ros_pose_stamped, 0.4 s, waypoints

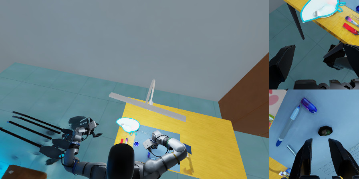R 189 -198 73, -16 0 -99, 89 44 -14, 28. L 293 228 133, 38 -67 -64, -86 -50 2, 82. Camera -56 -37 1079, 62 -1 -78, 1 -100 2
right_pose: {position: {x: 0.1888, y: -0.1983, z: 0.0734}, orientation: {x: -0.527, y: -0.846, z: 0.041, w: 0.071}}
right_gripper: {position: 0.0277}
left_pose: {position: {x: 0.2930, y: 0.2278, z: 0.1331}, orientation: {x: 0.787, y: -0.448, z: 0.363, w: 0.218}}
left_gripper: {position: 0.0818}

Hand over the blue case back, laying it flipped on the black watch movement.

right_pose: {position: {x: 0.2086, y: -0.1877, z: 0.1053}, orientation: {x: -0.743, y: -0.636, z: -0.013, w: 0.207}}
right_gripper: {position: 0.0280}
left_pose: {position: {x: 0.2930, y: 0.2276, z: 0.1331}, orientation: {x: 0.787, y: -0.449, z: 0.363, w: 0.219}}
